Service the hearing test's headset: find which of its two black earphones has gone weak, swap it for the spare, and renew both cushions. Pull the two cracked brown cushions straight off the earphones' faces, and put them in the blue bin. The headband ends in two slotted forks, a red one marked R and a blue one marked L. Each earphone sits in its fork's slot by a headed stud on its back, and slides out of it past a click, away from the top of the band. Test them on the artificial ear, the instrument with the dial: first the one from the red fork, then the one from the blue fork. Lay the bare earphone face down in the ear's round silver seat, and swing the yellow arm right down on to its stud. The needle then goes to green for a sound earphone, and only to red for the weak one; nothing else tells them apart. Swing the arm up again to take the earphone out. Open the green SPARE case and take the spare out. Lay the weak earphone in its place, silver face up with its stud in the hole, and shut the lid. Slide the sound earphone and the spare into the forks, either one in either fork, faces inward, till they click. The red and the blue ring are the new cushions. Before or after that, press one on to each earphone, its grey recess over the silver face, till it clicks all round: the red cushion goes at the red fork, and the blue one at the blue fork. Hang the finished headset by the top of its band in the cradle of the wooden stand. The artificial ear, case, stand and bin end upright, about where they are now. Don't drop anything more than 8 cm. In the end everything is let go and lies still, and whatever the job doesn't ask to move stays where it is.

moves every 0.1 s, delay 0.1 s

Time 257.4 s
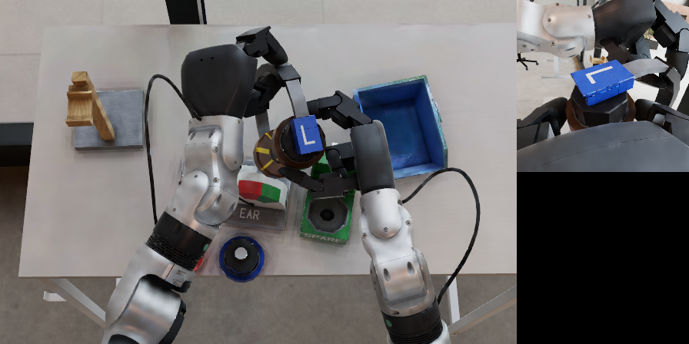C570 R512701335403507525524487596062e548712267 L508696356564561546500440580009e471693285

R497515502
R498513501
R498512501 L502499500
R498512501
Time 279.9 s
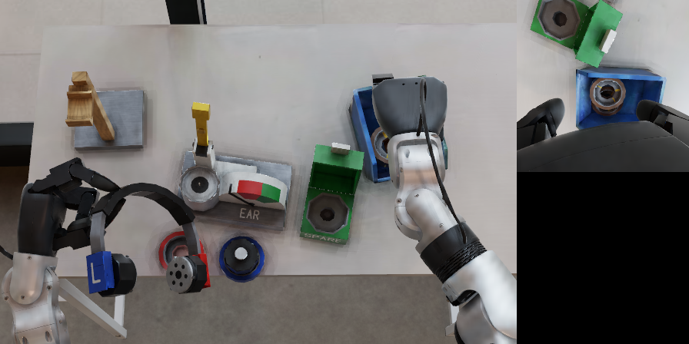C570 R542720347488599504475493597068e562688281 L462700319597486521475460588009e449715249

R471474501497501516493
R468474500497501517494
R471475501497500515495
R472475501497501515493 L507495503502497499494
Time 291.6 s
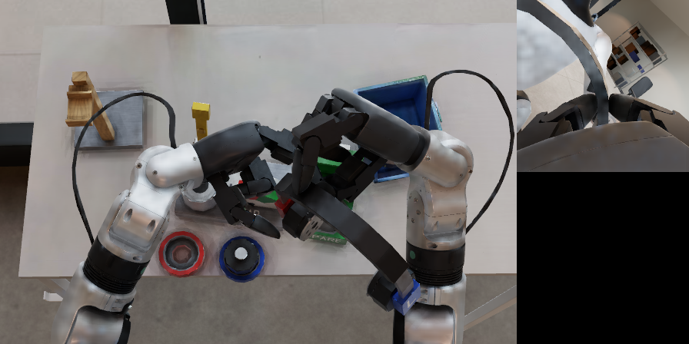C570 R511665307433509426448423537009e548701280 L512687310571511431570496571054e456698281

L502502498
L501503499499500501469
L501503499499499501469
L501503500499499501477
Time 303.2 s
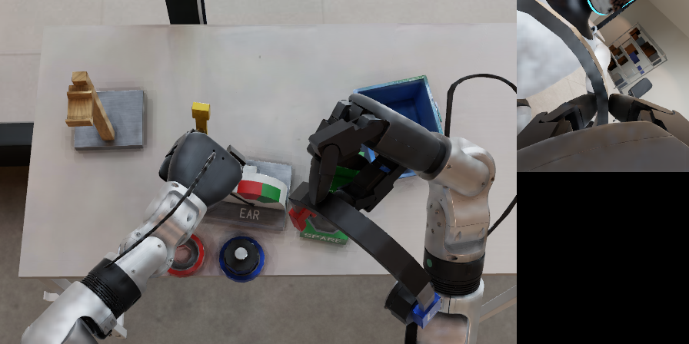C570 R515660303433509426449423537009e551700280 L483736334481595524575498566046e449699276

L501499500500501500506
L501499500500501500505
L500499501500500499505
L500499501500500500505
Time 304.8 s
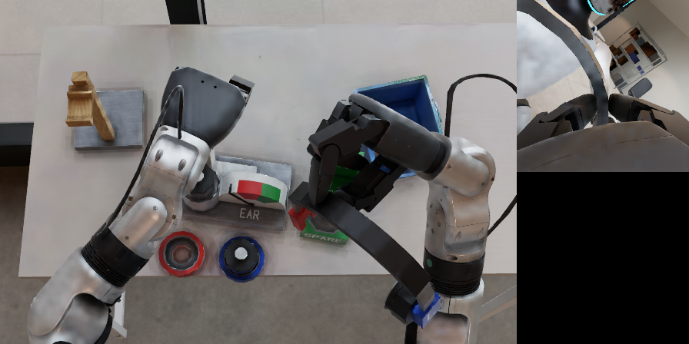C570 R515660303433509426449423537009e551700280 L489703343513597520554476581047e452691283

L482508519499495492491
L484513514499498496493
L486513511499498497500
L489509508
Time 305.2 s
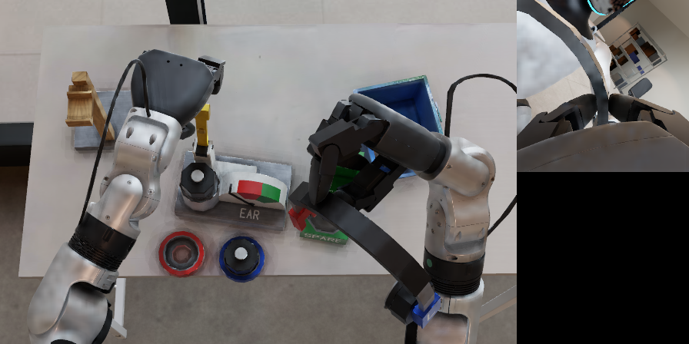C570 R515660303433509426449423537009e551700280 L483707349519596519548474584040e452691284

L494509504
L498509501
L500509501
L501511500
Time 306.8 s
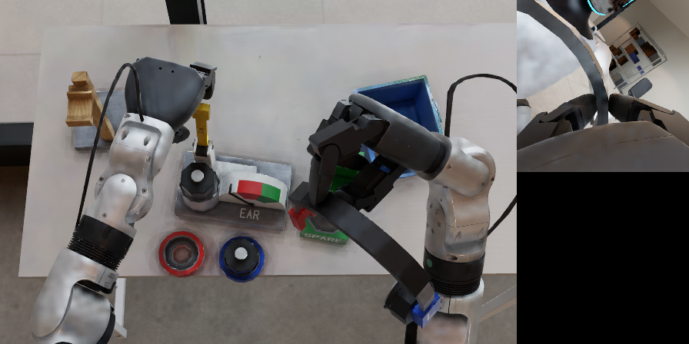C570 R515660303433509426449423537009e551700280 L482713350520596519547473584040e452693282

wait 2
L499499494502500499500
L498498488504500498500
L498495479508501495500
L497492475510501494500
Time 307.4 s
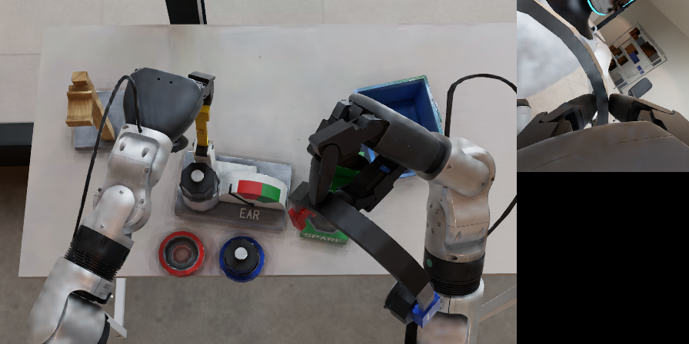C570 R515660303433509426449423537009e551700280 L481715345522595522547470583040e449696278

L497494472513501493500
L498494473515501492500
L498499474515500492500
L498502475515500492500
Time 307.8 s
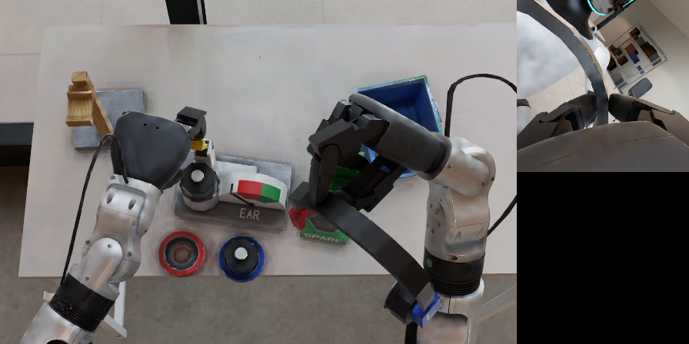C570 R515660303433509426449423537009e551700280 L480717335530589534543455578040e444704267

L498507477516500492500
L498510479516501492500
L498514483515501493500
L499514486512501494500
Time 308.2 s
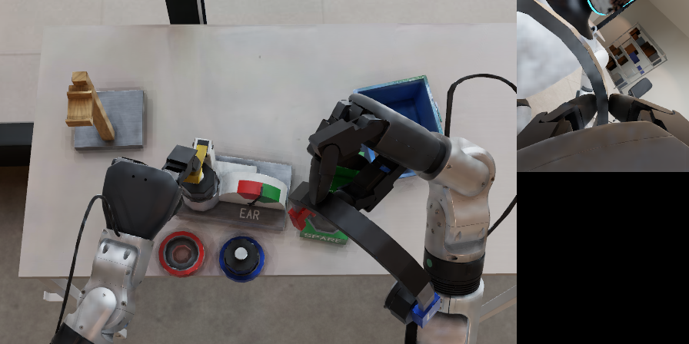C570 R515660303433509426449423537009e551700280 L479721327537578550538438569040e442709257

L499514490509501495500
L500514492506501496500
L500514494505501497500
L500514494503500497500
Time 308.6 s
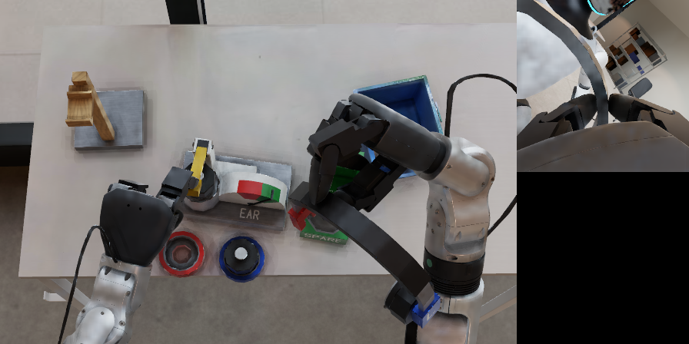C570 R515660303433509426449423537009e551700280 L478725325542571557535429562040e443710252

L500513494502500498500
L500509496
L500509496501501499500
L500510496501501498500
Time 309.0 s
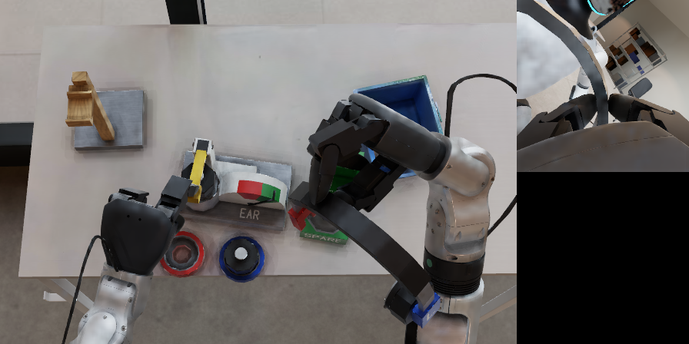C570 R515660303433509426449423537009e551700280 L478728324543568560533427559040e443711251

L500511495502500498500
L500510495
L500508496
L501505497
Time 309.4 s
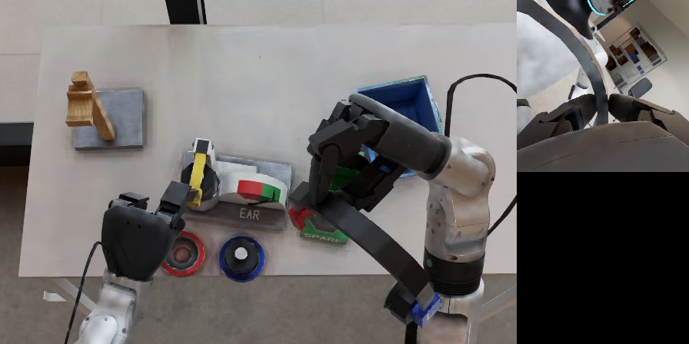C570 R515660303433509426449423537009e551700280 L478730323544565562532424557040e444712251

L501504497
L501503497
L500503497
L500502498
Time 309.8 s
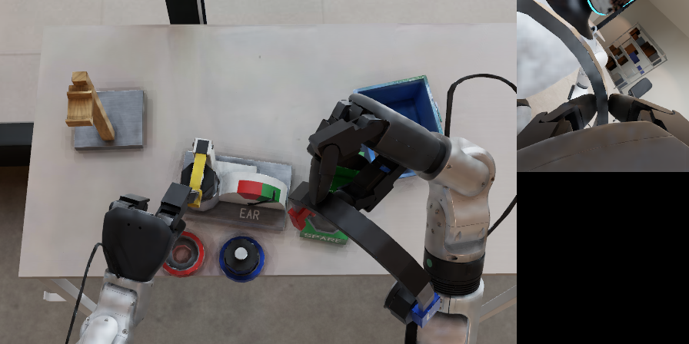C570 R515660303433509426449423537009e551700280 L478731323544566561532425558040e444712251

hold
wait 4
L504497505
L508495511
L509487515499500501500
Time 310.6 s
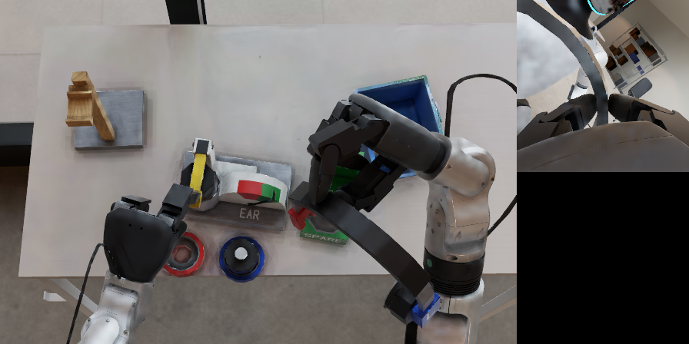C570 R515660303433509426449423537009e551700280 L480729325544566561532425558040e445712252

L508483515496500503500
L506475513492500505500
L504468511490499506500
L503464514490499506500
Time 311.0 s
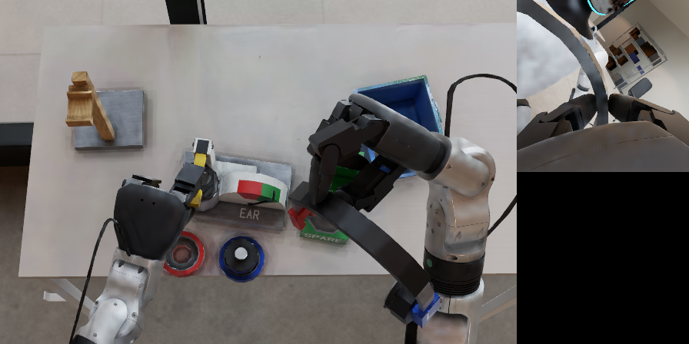C570 R515660303433509426449423537009e551700280 L482724328540575553537434565040e445710257

L503463518490499506500
L502470522489499507500
L501474523488498508500
L501480527487498508500
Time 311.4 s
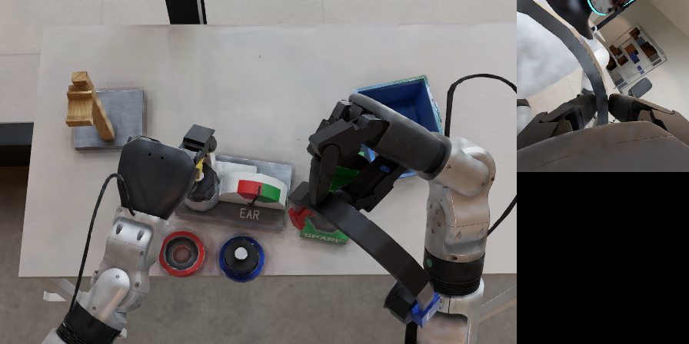C570 R515660303433509426449423537009e551700280 L485712335534584543543446572040e446705267

L501485529486497508500
L502491531486498507500
L502494532487498507500
L501498528488498506500
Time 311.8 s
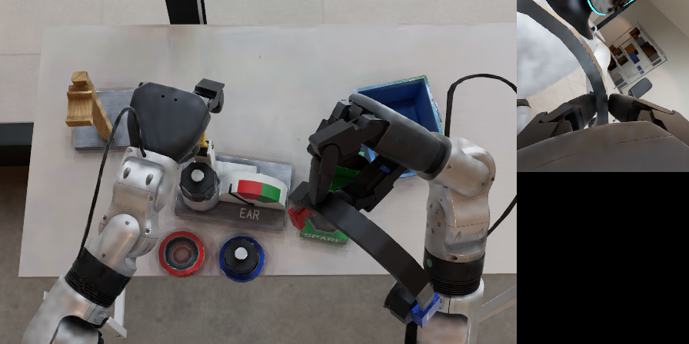C570 R515660303433509426449423537009e551700280 L486707345525592529546462580040e450696279

L500501525490498505500
L498501515494499503500
L497500507497499501500
L498489500
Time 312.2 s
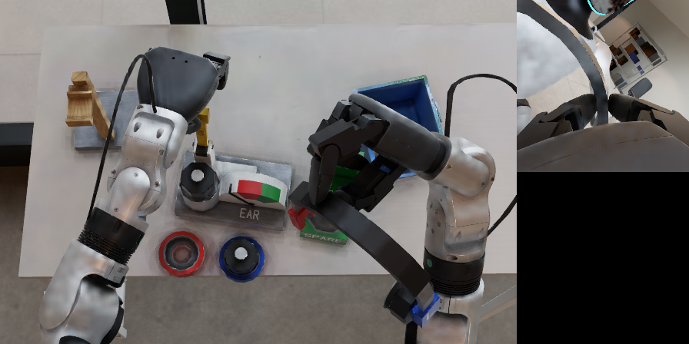C570 R515660303433509426449423537009e551700280 L486709351520596520547472584040e455691284

L499479497
L496479484503502502500
L492484472503504505500
L494488478503503505500
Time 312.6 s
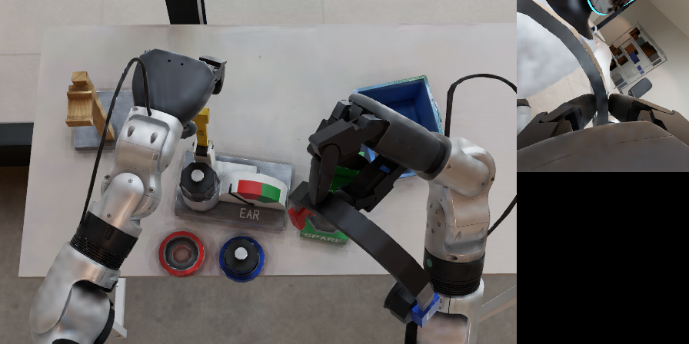C570 R515660303433509426449423537009e551700280 L484706345518597519549475583040e451691282

L496494478504504507500
L492504475503505509500
L488507472503505510500
L491511479504507512505
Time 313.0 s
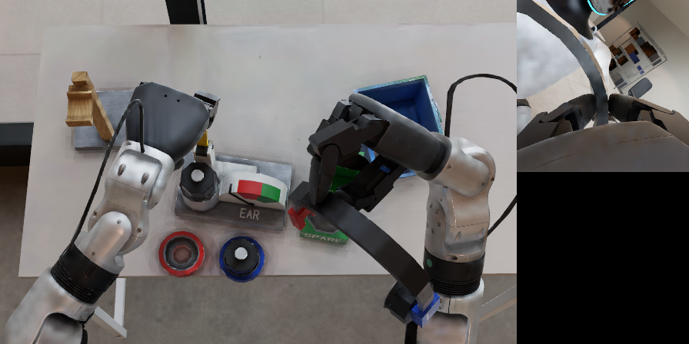C570 R515660303433509426449423537009e551700280 L481708335509598518557480580040e444695277

L491517486504508515505
L493512494503506511500
L495512503504505510512
L495513509503505509512
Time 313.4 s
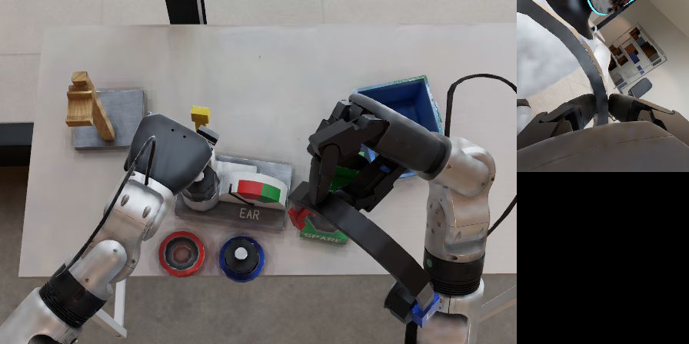C570 R515660303433509426449423537009e551700280 L479714330497598520566487574041e441696273

L493517511503504510510
L495512510503503509508
L496508510503502507513
L496505509503502506512
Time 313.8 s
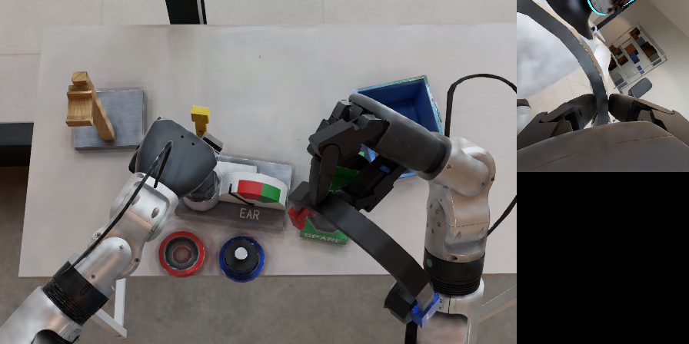C570 R515660303433509426449423537009e551700280 L478721332487597521571495570047e441696274

L496504509502502505510
L497503508502501504508
L497502509503501503507
L497502509503501503506
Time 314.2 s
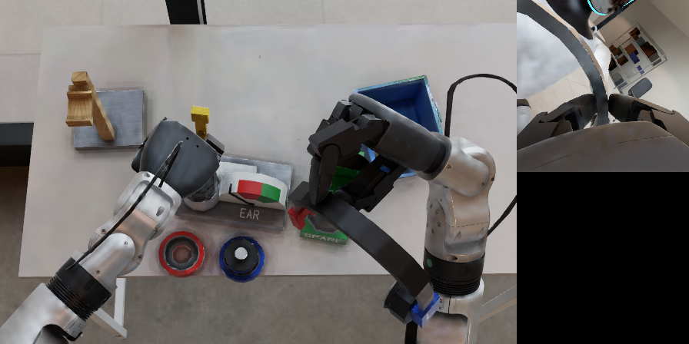C570 R515660303433509426449423537009e551700280 L477725333482596521573498568052e442696275

L497501508503501504505
L499498507502500502505
L499496507502500501505
L499494506502500500505
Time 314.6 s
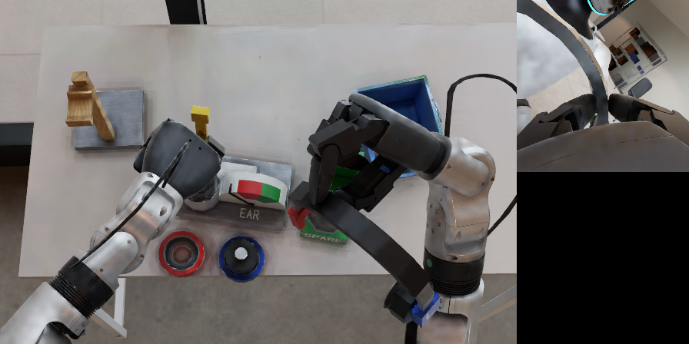C570 R515660303433509426449423537009e551700280 L477727334480596521574501567052e443696275

L499494506503499500505
L499493506503499499505
L499493506503499499505
L499494505502499499505
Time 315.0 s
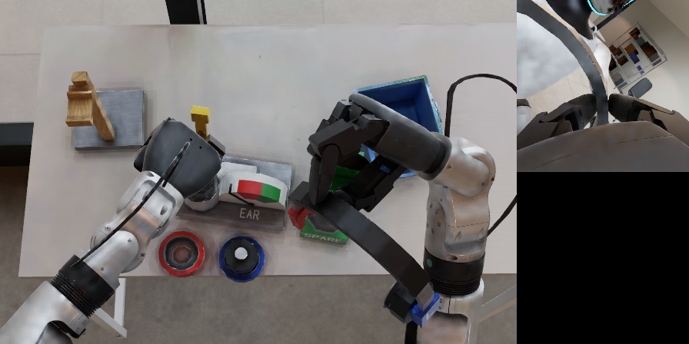C570 R515660303433509426449423537009e551700280 L477726334480595523574500567053e443696275

L498496503501499500505
L499498501500500500505
L499499501500500500505
hold
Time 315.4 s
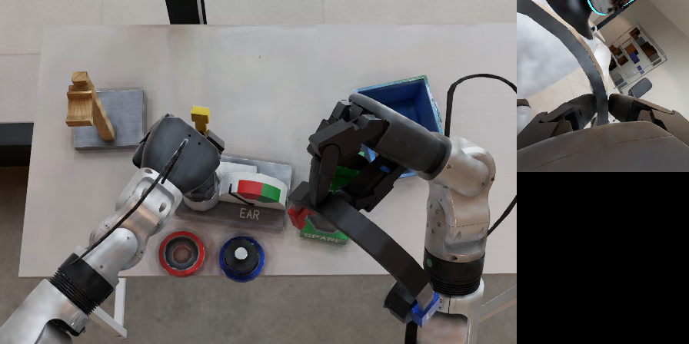C570 R515660303433509426449423537009e551700280 L477725335480595524574499567053e443695275

hold
hold
hold
L508502500
L517504500500499500500
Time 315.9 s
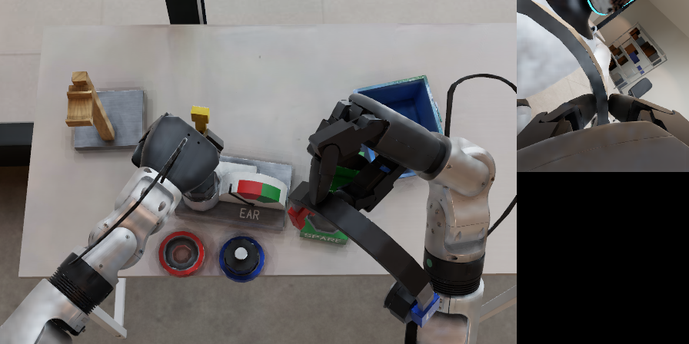C570 R515660303433509426449423537009e551700280 L477725335480595524574499567053e444696276

L518510500
L513514500500498501500
L506517500
L502517500
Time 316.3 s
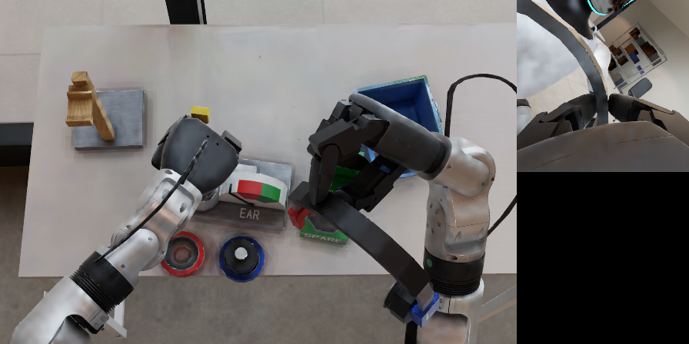C570 R515660303433509426449423537009e551700280 L483728336481595523573498569053e448698277

L500516499
L499516498
L499514497
L499513497
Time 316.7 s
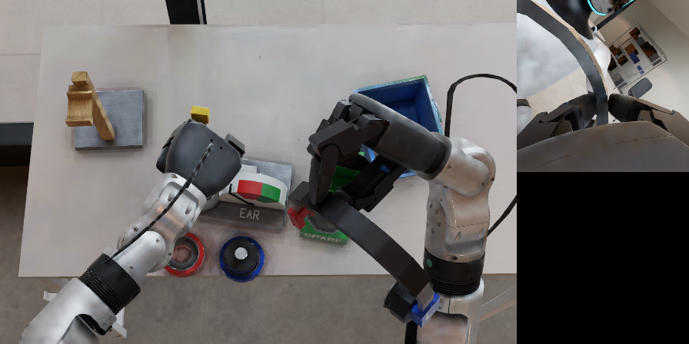C570 R515660303433509426449423537009e551700280 L483732336481595524573497568053e449699277

L499513497
L499513498
L499511498
L499508498
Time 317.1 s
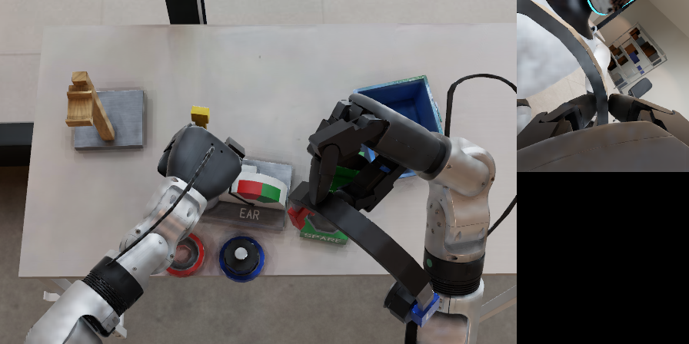C570 R515660303433509426449423537009e551700280 L483735336481595524573497569053e450700276

L499506497
L499506497499500502470
L499505497499500502470
L498506497498499502478
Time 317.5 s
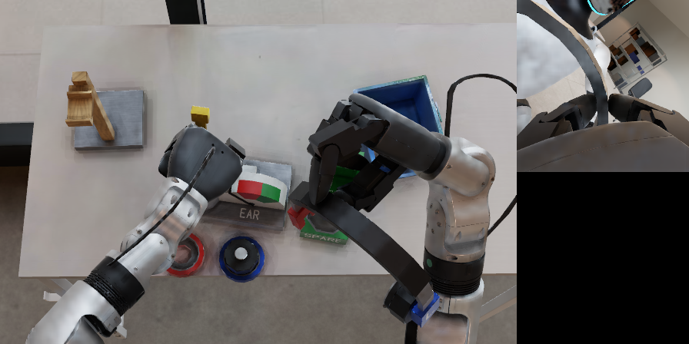C570 R515660303433509426449423537009e551700280 L483735336481595525573497568045e450700276

L497505497498499501482
L497505497498499501482
L497505497498499501482
L497505497
L497505497
L497505497
L497505497
L497505497
L497505497
L497505497
L497505497
L497496496
L496486494
L486489485499498501485
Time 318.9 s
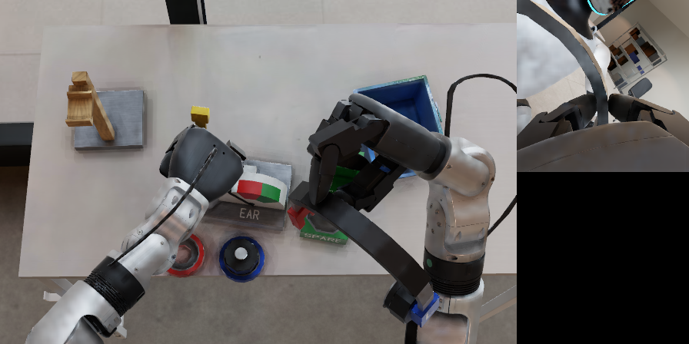C570 R515660303433509426449423537009e551700280 L482733335479595523573500568042e448700275

L481496478500498500485
L482502475501500499485
L489499481
L491500484501501499490
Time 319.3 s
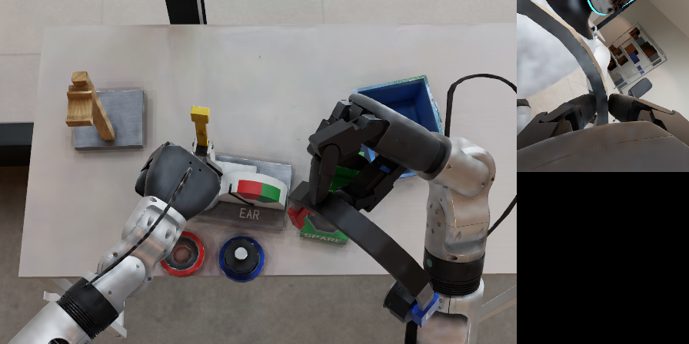C570 R515660303433509426449423537009e551700280 L475733328478595522571500570042e442700270

L492502486
L493501489501500499490
L494500492
L496499493
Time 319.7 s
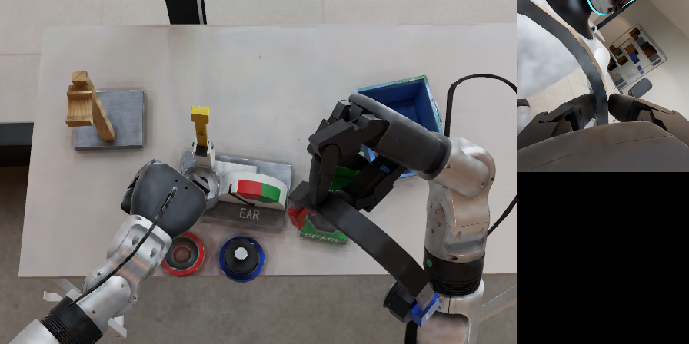C570 R515660303433509426449423537009e551700280 L471735323478595521571501571042e438700266

L496500494
L497500494
L496500494501500500490
L496500494
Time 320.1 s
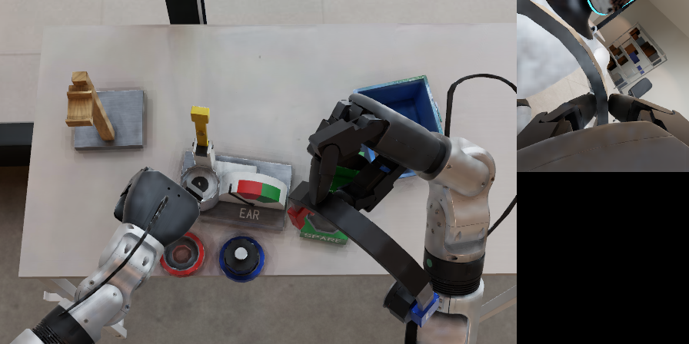C570 R515660303433509426449423537009e551700280 L469735321478595522571500571042e436700263

L498500496
L500499498
L501499499
L501499498
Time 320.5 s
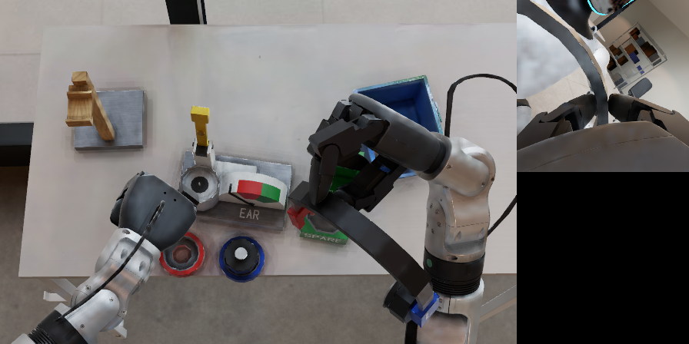C570 R515660303433509426449423537009e551700280 L469735320478595522571500571042e435700262

hold
hold
hold
hold
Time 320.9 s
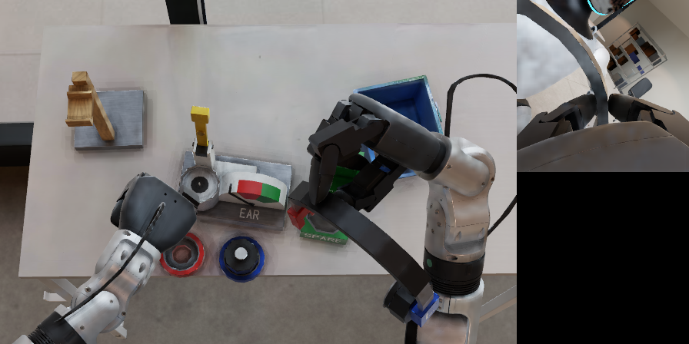C570 R515660303433509426449423537009e551700280 L469735320478595522571500571042e435700262

hold
L506505496501497500490
L511509491501494500490
L514513488500493500490
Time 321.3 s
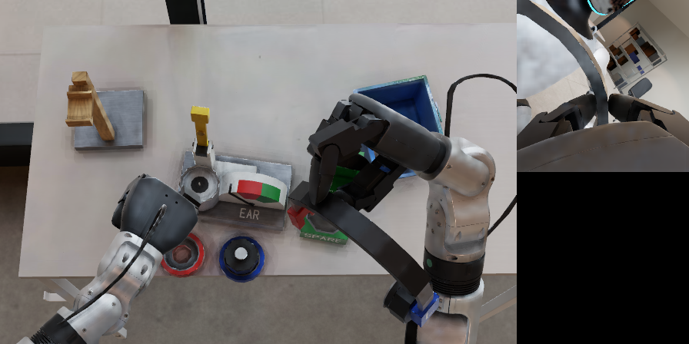C570 R515660303433509426449423537009e551700280 L471736319478595522568499573042e437702261

L513511489500494501490
L511510490500495501490
L509509491500496501490
L508508492499497501490
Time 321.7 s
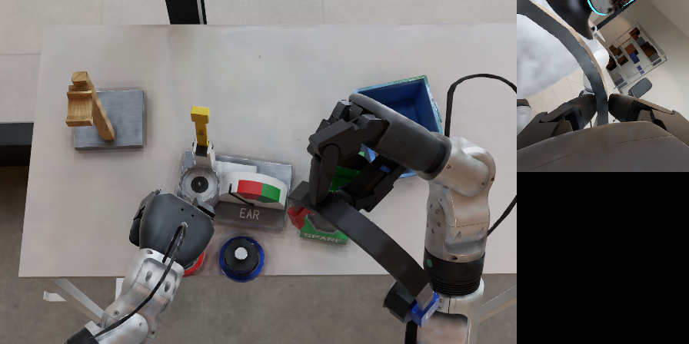C570 R515660303433509426449423537009e551700280 L474739316476595521563498578042e440706260

L507507494499497501490
L504506495
L502508496
L502510497
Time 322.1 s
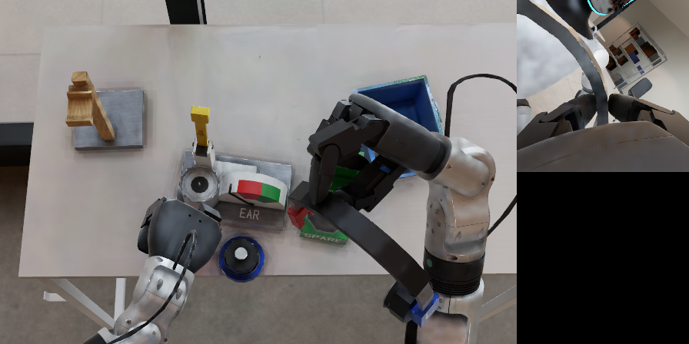C570 R515660303433509426449423537009e551700280 L476741315475595521560499580042e442708259

L502511497
L502508498
L502505498
L503503498
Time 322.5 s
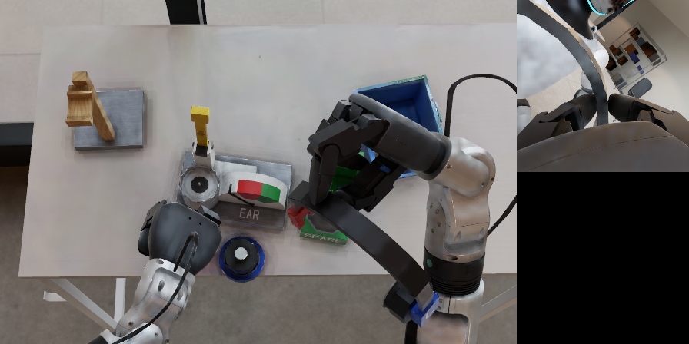C570 R515660303433509426449423537009e551700280 L475743315475595520560499580042e443708259

L503503497
L503503497
L502502498
hold
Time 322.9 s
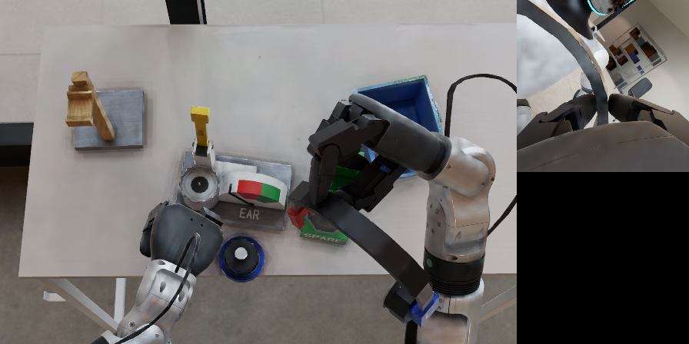C570 R515660303433509426449423537009e551700280 L476743314475595520561499579042e443708259

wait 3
L500501500
L500502500
L500503500
L500503500
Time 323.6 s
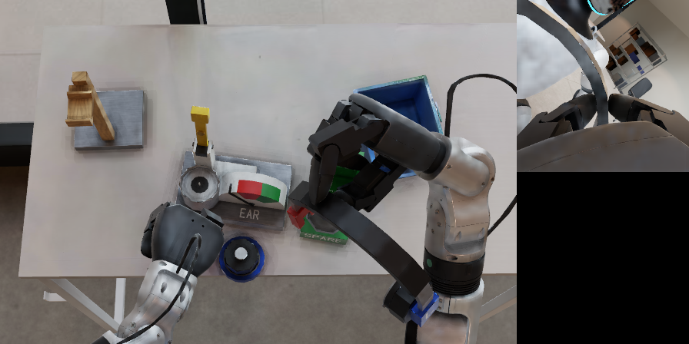C570 R515660303433509426449423537009e551700280 L476744314475595520561500579042e443709259

L500504500
L501504500
L500505499
L500506498499500500490
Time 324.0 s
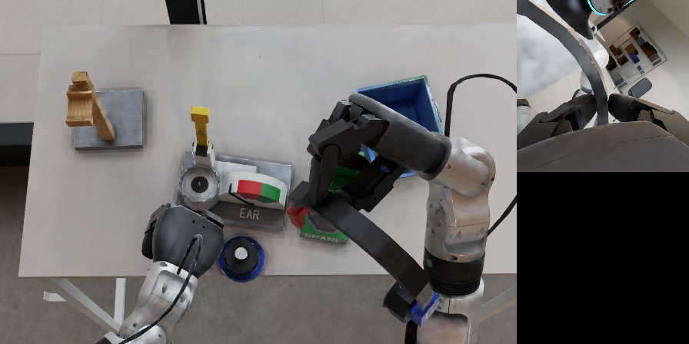C570 R515660303433509426449423537009e551700280 L476745314475595520561500579042e444709259

L499507497498500500490
L499508495497500500490
L499509494496500500490
L499509493495500500490
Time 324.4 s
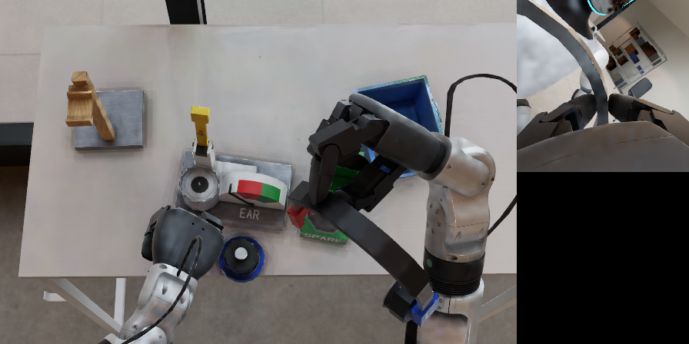C570 R515660303433509426449423537009e551700280 L476746314475595520561499580042e444709258

L499510492495500501490
L498512491493500501490
L498514489493500501490
L498514489493500501490
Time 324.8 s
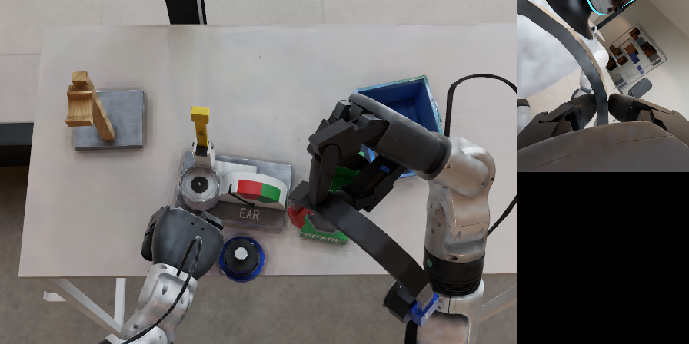C570 R515660303433509426449423537009e551700280 L476746314475595520560499580042e444709258

L498513489493500501490
L498513489492500502490
L498513489492500502490
L498513489492500502490
L498513489493500501490
L498513489493500501490
L498513489493500501490
